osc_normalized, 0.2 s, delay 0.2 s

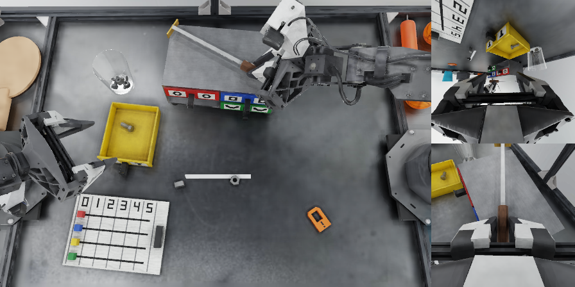R 189 -72 143, 39 59 -71, 86 -51 5, 17. L 40 221 131, 45 -61 -66, 81 58 1, 80. Camera -127 -1 688, 29 1 -96, 0 -100 -1

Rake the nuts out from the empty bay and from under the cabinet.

[0.000, -0.001, -0.037, 0.000, 0.000, 0.000, 1.00, 0.000, 0.000, 0.000, 0.000, 0.000, 0.000, -0.98]
